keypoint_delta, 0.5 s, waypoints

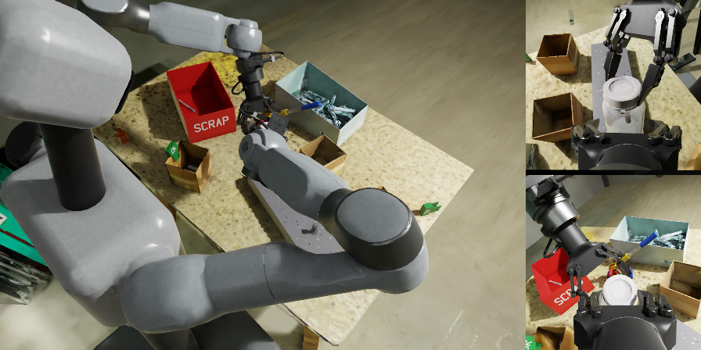R 17 785 760, 3 61 79, 93 28 -25, 61. L 4 837 792, 21 86 -46, -93 3 -38, 88. Camera 1045, 0 79 61, 100 0 0

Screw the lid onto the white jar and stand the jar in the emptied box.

R500500500536511490462489510 L490455524496500497504499500
